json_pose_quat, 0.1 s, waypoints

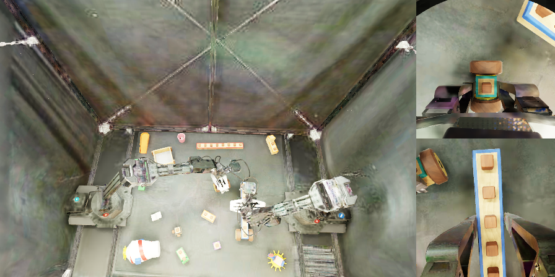R 40 -171 75, 53 -3 -85, -1 -100 2, 31. L 116 -64 34, -10 -27 -96, -91 -37 20, 31. Camera -219 11 1244, 44 0 -90, 3 -100 2
{"right": {"position": [0.040, -0.171, 0.075], "rotation": [0.013, 0.961, -0.004, 0.277], "gripper": 0.031}, "left": {"position": [0.116, -0.064, 0.034], "rotation": [0.142, 0.828, -0.542, 0.034], "gripper": 0.031}}

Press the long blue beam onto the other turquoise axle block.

{"right": {"position": [0.052, -0.161, 0.077], "rotation": [-0.002, 0.961, -0.005, 0.277], "gripper": 0.000}, "left": {"position": [0.131, -0.061, 0.048], "rotation": [0.109, 0.826, -0.549, 0.075], "gripper": 0.000}}
